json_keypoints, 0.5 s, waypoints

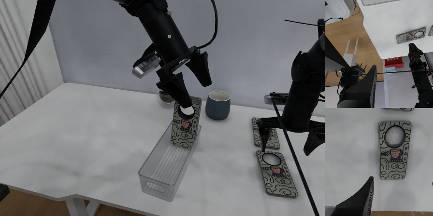R 350 -283 115, 1 -2 -100, 8 -100 2, 98. L 278 -50 286, -14 -56 -81, 96 -27 2, 97. Camera -158 -91 516, 82 21 -54, 25 -97 0
{"right": {"points": [348.8, -280.2, 234.6, 344.9, -223.8, 113.4, 354.4, -341.4, 115.8]}, "left": {"points": [294.8, 17.3, 383.3, 334.3, -66.3, 286.9, 221.3, -34.4, 284.4]}}

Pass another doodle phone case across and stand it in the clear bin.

{"right": {"points": [331.2, -289.0, 183.6, 325.8, -229.3, 64.0, 336.4, -347.0, 63.2]}, "left": {"points": [292.4, 14.2, 381.7, 330.5, -69.6, 284.6, 216.5, -37.9, 284.6]}}
